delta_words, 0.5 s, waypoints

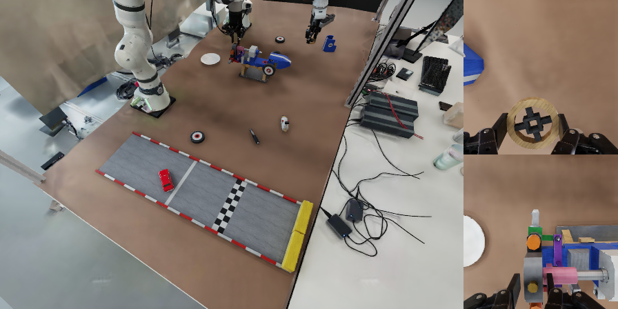R 13 675 1285, 1 100 1, 92 0 -40, 36. L 542 778 1472, 6 100 2, -78 6 -63, 64. Camera 869, -1 83 56, 100 2 0

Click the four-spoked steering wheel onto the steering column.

R right 19 up 85 near 39 tipaway 13 ccw 13 tipleft 4 open 51 L left 119 up 83 near 56 tipaway 7 cw 19 tipright 11 close 40
